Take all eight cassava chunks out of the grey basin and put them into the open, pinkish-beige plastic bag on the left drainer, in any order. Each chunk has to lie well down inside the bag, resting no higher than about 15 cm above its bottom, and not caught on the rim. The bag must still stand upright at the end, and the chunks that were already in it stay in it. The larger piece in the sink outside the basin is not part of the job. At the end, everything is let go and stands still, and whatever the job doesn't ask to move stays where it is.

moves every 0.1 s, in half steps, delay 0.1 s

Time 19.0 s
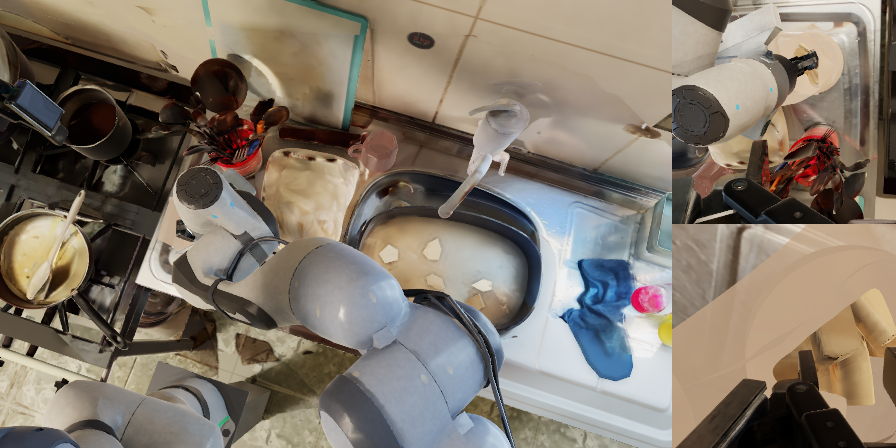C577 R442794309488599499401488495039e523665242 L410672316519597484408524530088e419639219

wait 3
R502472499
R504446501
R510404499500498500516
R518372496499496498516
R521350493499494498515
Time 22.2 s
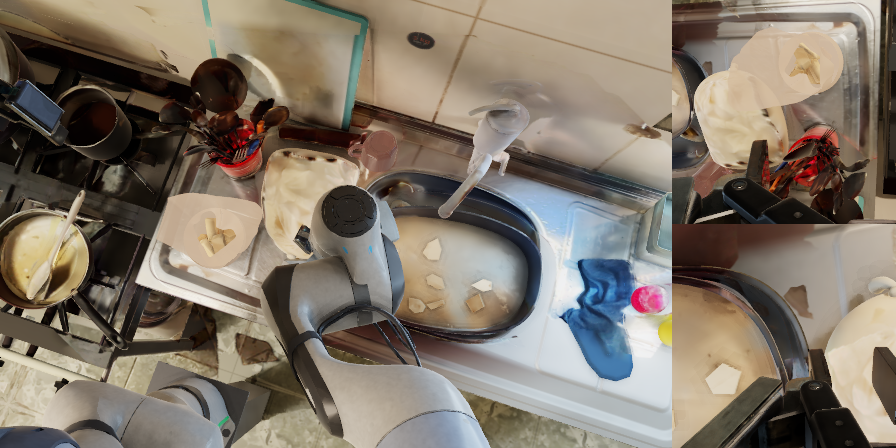C577 R503763291493600500412494547028e536639192 L410672316519597484408524530088e419639219

R554520491503526497500
R565526487501530497500
R548518493502522499500
R553520493504524499500
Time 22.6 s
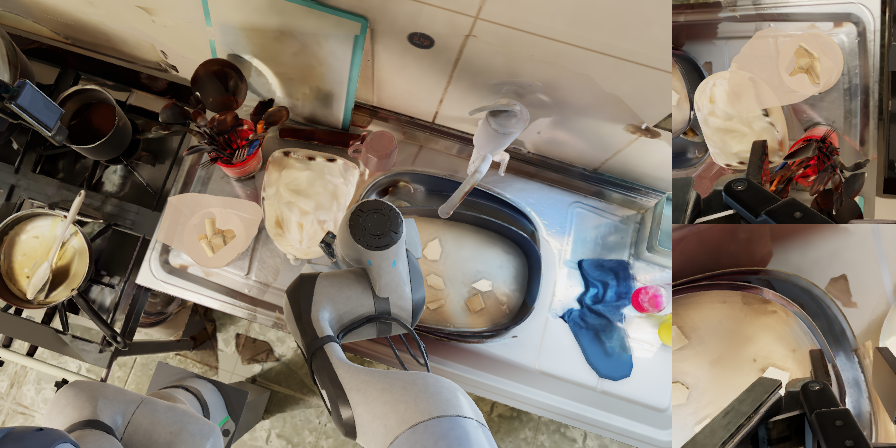C577 R512768288494600500420495559028e536639191 L410672316519597484408524530088e419639219

R554522493503526497500
R564528490503532497500
R549518495503522497500
R553518495503522497500
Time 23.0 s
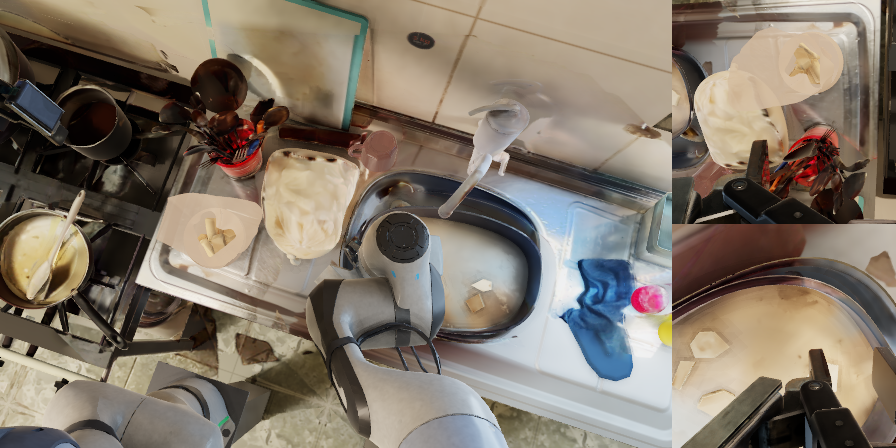C577 R522774285495600500429496571028e537639190 L410672316519597484408524530088e419639219

R557520494503526497500
R569528492503530495500
R551520496503522495500
R556522497501522496500
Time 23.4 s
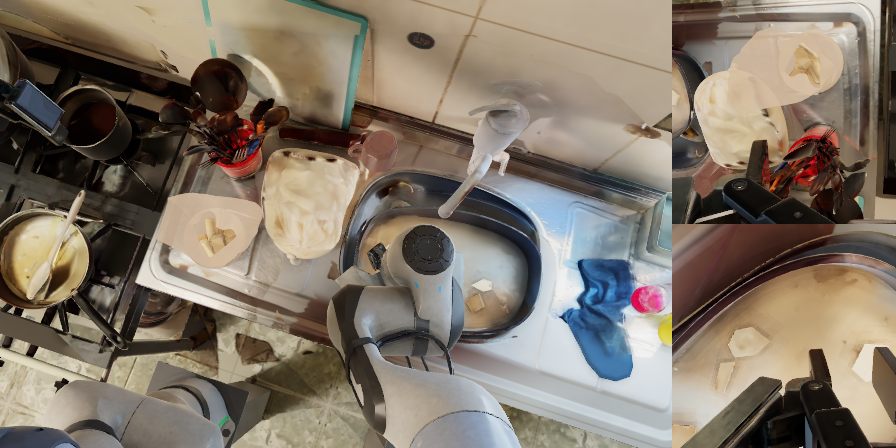C577 R531778282496600500440497580028e538639191 L410672316519597484408524530088e419639219

R560526497501524496500
R572534495500528494500
R555526501501518496500
R553536502501518496500
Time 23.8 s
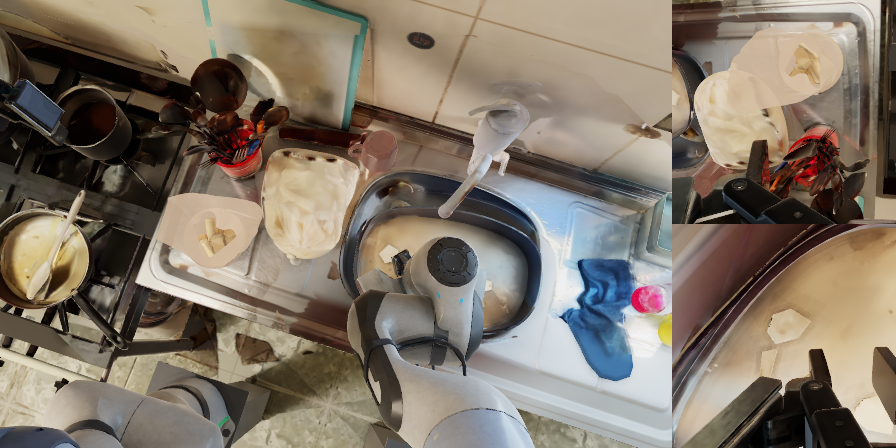C577 R541782279497600500453498588028e539639192 L410672316519597484408524530088e419639219

R555544501501522496500
R559552502499524496500
R547546503499518496500
R535550510497512499500
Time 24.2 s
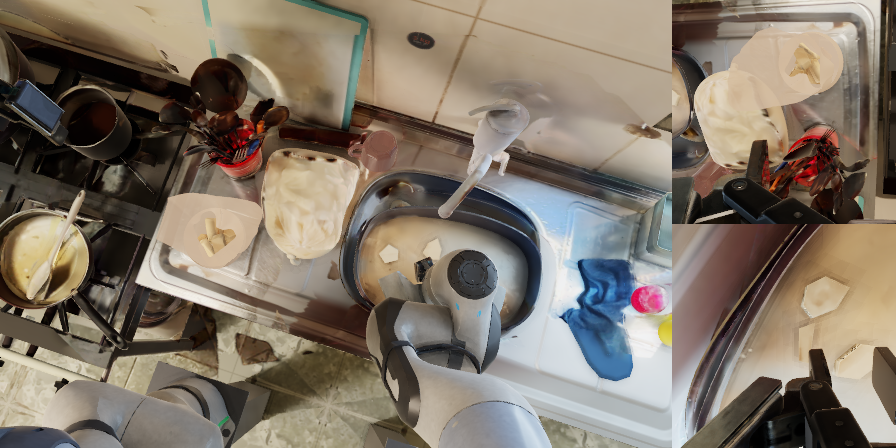C577 R550787276499600501464499593028e541639195 L410672316519597484408524530088e419639219

R523550513499506498500
R518548515500504500500
R514546517
R512540517500500500500
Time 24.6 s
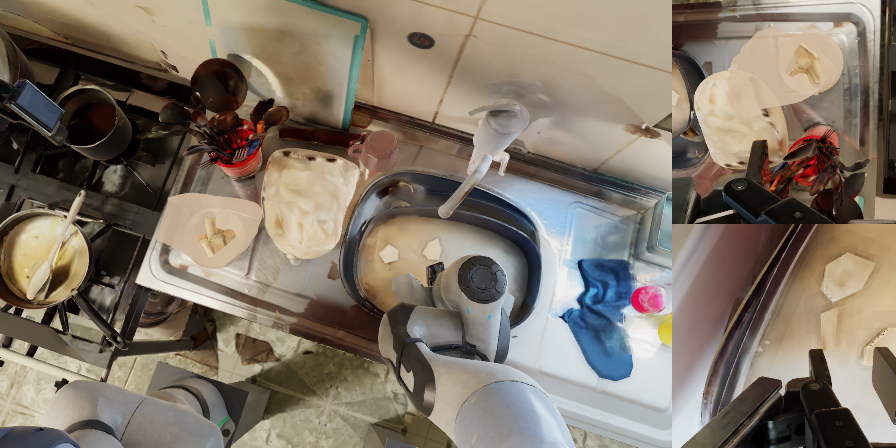C577 R554793275500600500469500595028e544640201 L410672316519597484408524530088e419639219

R508534518
R506530519500500500500
R506528519
R506526519
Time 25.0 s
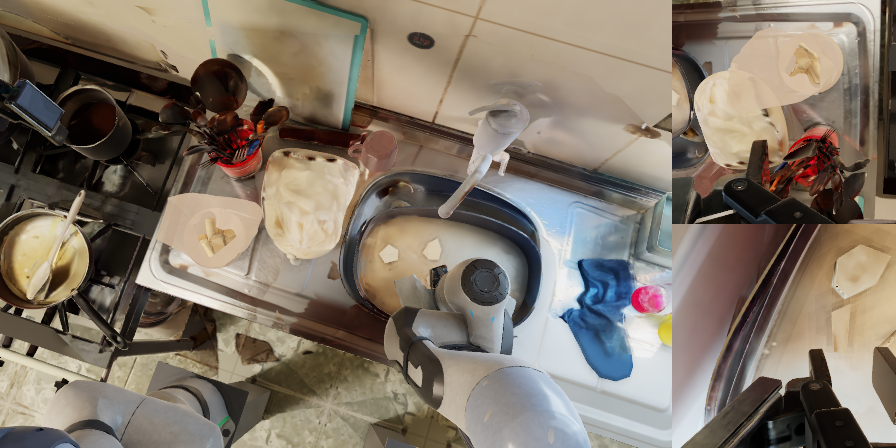C577 R555797274500600500471500596028e547641205 L410672316519597484408524530088e419639219

R507526521500500500500
R505522522
R501518523
R499514523
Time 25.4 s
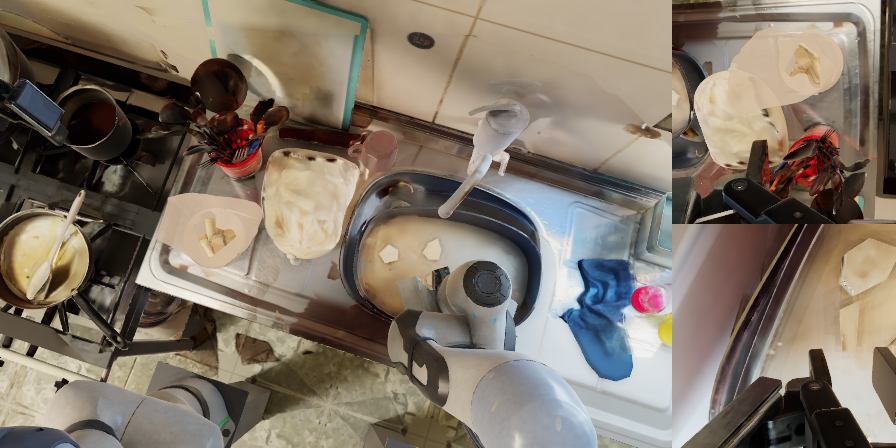C577 R556799274500600499472501596028e548642207 L410672316519597484408524530088e419639219

R500512525
R500510525
R500510525
R499510523
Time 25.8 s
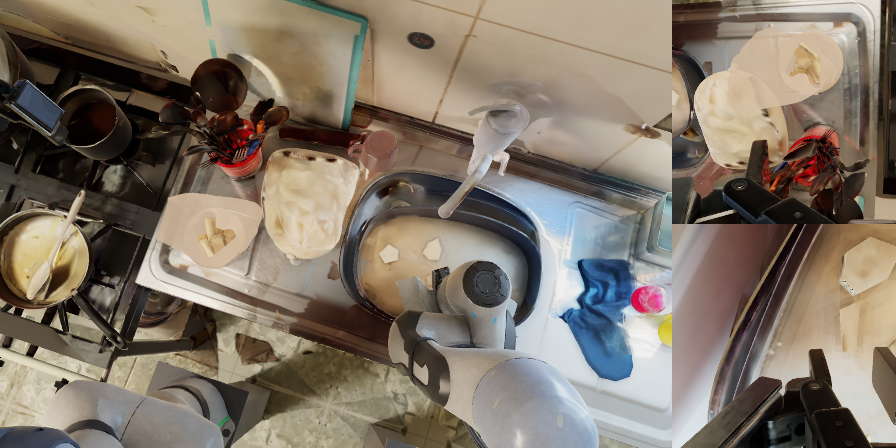C577 R556799274500600500471500596028e549642208 L410672316519597484408524530088e419639219

R498508520
R497506511
R497502505
hold
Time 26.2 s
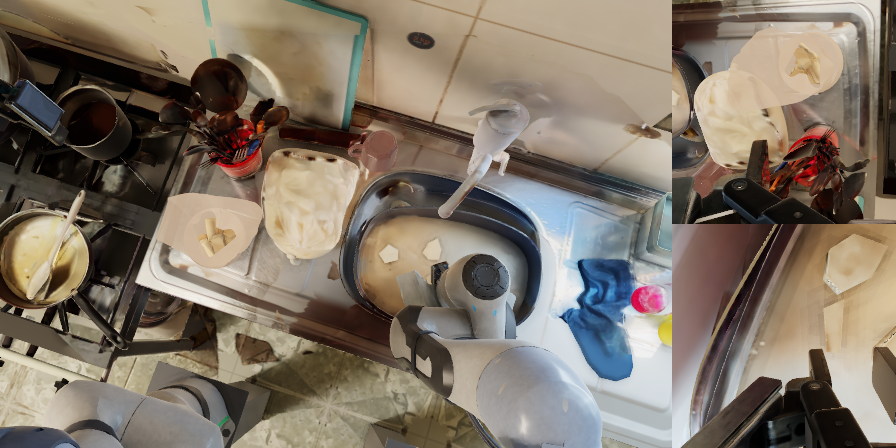C577 R556801277499600500471500596028e550643211 L410672316519597484408524530088e419639219

R499496498
R501494497
R501494497
R501494497
R501494497
R501494497
R501494497
R501494497
R501494497
R501496496
R501498496
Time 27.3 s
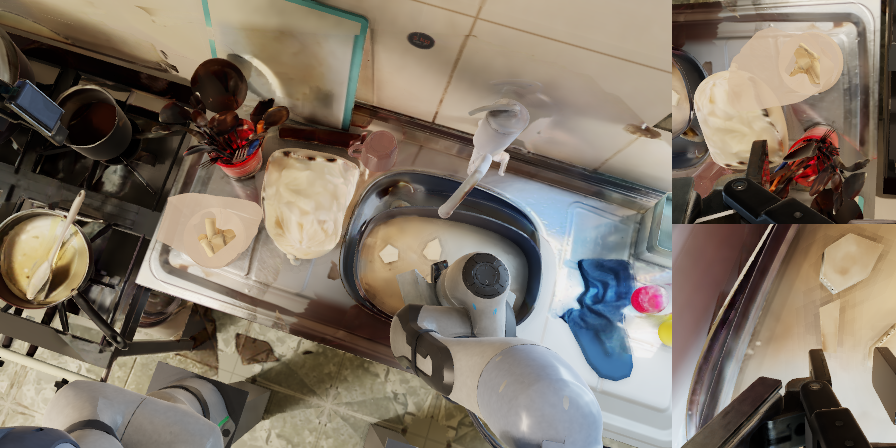C577 R556800278500600500471500596028e550643211 L410672316519597484408524530088e419639219

R500500494
R498500492
R498500492
R498500494
hold
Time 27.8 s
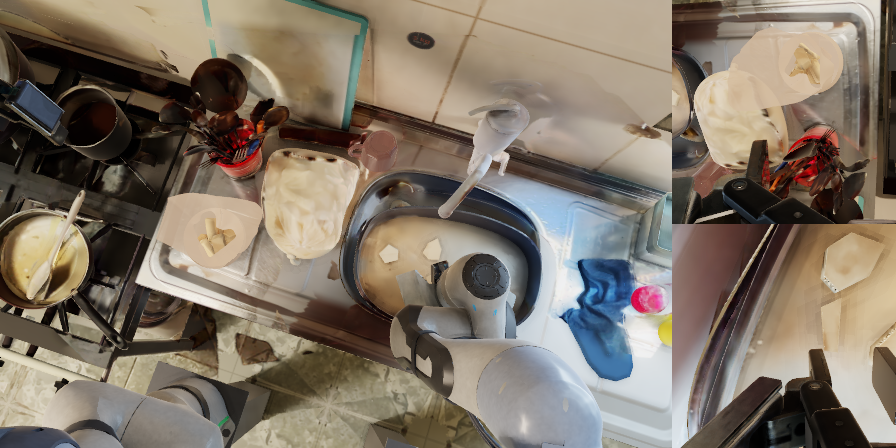C577 R556800277500600500471500596028e550643210 L410672316519597484408524530088e419639219

hold
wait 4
R499522498
R497540499
R497554499
